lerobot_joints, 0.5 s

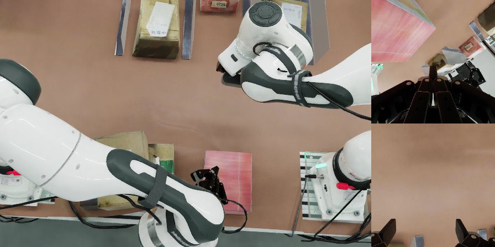R joints 20 -19 37 -148 10 135 -124, 248 -172 196, 5 -1 -100, 13 99 0, 89. L joints -97 24 -18 -105 60 101 89, -57 -95 229, 76 -22 -62, 58 66 48, 1. Camera -231 -14 1160, 31 0 -95, 4 -100 1
{"right_j1.pos": 20.0, "right_j2.pos": -18.7, "right_j3.pos": 37.0, "right_j4.pos": -148.2, "right_j5.pos": 10.2, "right_j6.pos": 135.3, "right_j7.pos": -124.4, "right_grip.pos": 100, "left_j1.pos": -96.8, "left_j2.pos": 23.6, "left_j3.pos": -18.4, "left_j4.pos": -104.9, "left_j5.pos": 60.5, "left_j6.pos": 101.2, "left_j7.pos": 89.1, "left_grip.pos": 1}

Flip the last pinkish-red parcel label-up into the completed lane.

{"right_j1.pos": 28.8, "right_j2.pos": -23.8, "right_j3.pos": 32.2, "right_j4.pos": -151.7, "right_j5.pos": 23.9, "right_j6.pos": 130.7, "right_j7.pos": -131.6, "right_grip.pos": 100, "left_j1.pos": -102.7, "left_j2.pos": 36.0, "left_j3.pos": -18.0, "left_j4.pos": -89.1, "left_j5.pos": 56.8, "left_j6.pos": 92.0, "left_j7.pos": 71.8, "left_grip.pos": 0}
